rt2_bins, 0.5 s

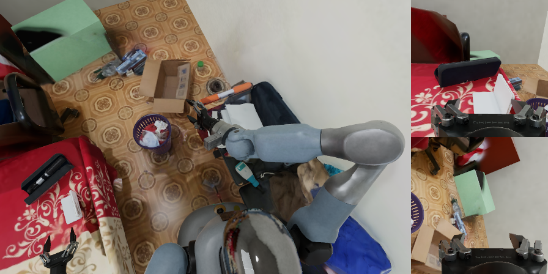R 541 96 434, 76 53 -38, 48 -6 87, 77. L 144 667 297, 93 19 -31, 20 -98 0, 87. Camera 116 87 1230, 34 -5 -94, -16 -99 0

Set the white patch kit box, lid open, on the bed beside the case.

1 128 128 128 128 128 128 62 128 128 128 128 128 128 39
